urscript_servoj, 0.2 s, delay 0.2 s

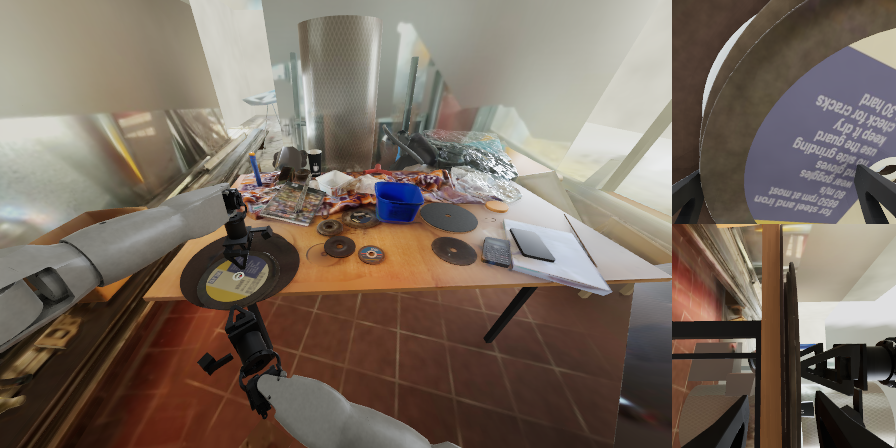R joints -21 -3 67 93 75 -32 10, 484 329 1, 80 60 -1, 1 0 100, 40. L joints 83 52 -92 -72 2 29 87, 674 370 23, -12 -2 -99, -98 -17 12, 90. Torso joints -520. Base. Camera 154 58 532, 81 1 -58, 0 -100 -1
servoj([-0.3581, -0.0476, 1.1745, 1.6256, 1.3157, -0.5568, 0.1744]) # right
rq_move(141) # right
servoj([1.4541, 0.9012, -1.6033, -1.2484, 0.0380, 0.5130, 1.5256]) # left
rq_move(0) # left
set_torso([-0.520])
set_base([0.000, 0.000, 0.0000])

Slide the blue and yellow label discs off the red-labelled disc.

servoj([-0.3607, -0.0482, 1.1750, 1.6256, 1.3157, -0.5585, 0.1744]) # right
rq_move(142) # right
servoj([1.4521, 0.9685, -1.6069, -1.3712, 0.0480, 0.5713, 1.5223]) # left
rq_move(3) # left
set_base([0.000, 0.000, 0.0002])
